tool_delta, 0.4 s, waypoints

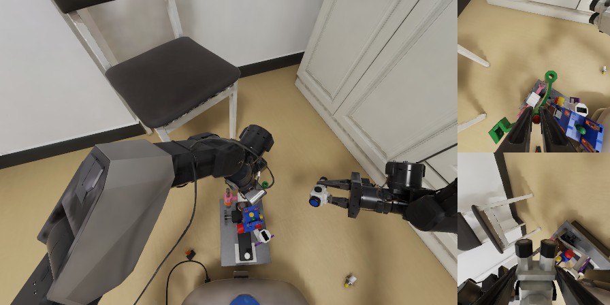R 269 487 159, -85 42 32, 20 81 -56, 46. L 53 482 171, 21 97 15, 61 -1 -79, 11. Camera 823, 0 86 51, 100 0 0

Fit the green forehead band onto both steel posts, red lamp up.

R493493504502497500482 L497498503500499500489
